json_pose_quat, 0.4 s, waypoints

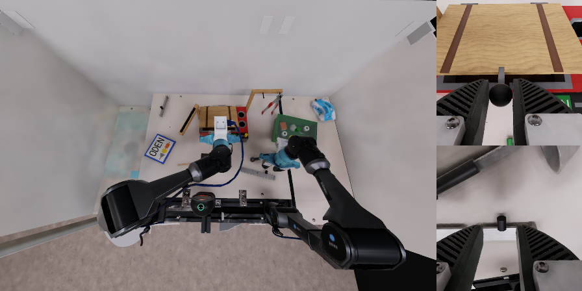R 194 -276 56, -17 4 -98, -24 -97 0, 32. L 352 -23 123, 70 3 -72, 3 -100 -1, 22. Camera 115 -16 691, 28 -1 -96, 2 -100 1
{"right": {"position": [0.194, -0.276, 0.056], "rotation": [0.009, -0.989, 0.118, 0.089], "gripper": 0.032}, "left": {"position": [0.352, -0.023, 0.123], "rotation": [0.010, -0.926, -0.012, -0.377], "gripper": 0.022}}

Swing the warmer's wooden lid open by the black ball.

{"right": {"gripper": 0.031}, "left": {"position": [0.461, -0.018, 0.234], "rotation": [0.010, -0.873, -0.012, -0.488], "gripper": 0.019}}
